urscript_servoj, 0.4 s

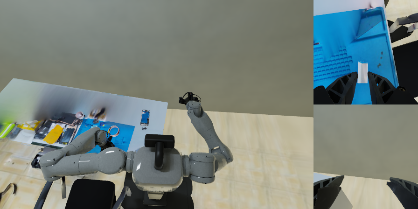R joints -64 -51 62 -106 71 46 -41, 578 -199 227, 82 8 -57, 9 -100 0, 79. L joints -15 9 55 -114 11 -2 -54, 191 363 23, -6 -16 -98, -95 30 1, 16. Camera -191 7 1265, 55 2 -83, 6 -100 2
servoj([-1.1115, -0.8907, 1.0876, -1.8540, 1.2379, 0.8106, -0.7170]) # right
rq_move(1) # right
servoj([-0.2540, 0.1600, 0.9564, -1.9813, 0.1970, -0.0381, -0.9477]) # left
rq_move(202) # left

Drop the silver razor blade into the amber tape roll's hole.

rq_move(0) # right
servoj([-0.2686, 0.2401, 0.8724, -2.0395, 0.2111, -0.0535, -1.0543]) # left
rq_move(255) # left
